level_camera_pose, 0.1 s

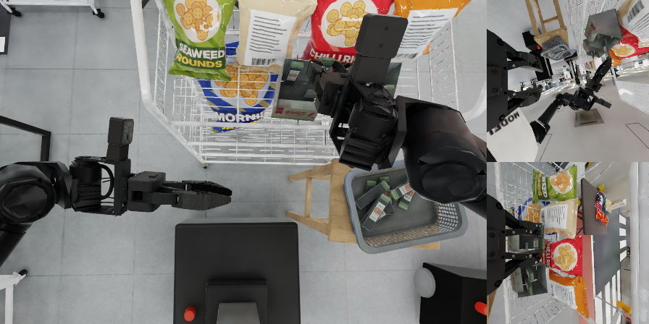R 183 520 256, 6 70 71, 100 0 -8, 29. L -16 503 -7, 100 -1 -7, -3 -96 -27, 43. Camera 697, 3 99 11, 100 -3 0
R546630314506570571600500492029 L496626248600499493497404473043

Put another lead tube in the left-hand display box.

R546639317507570571600500490017
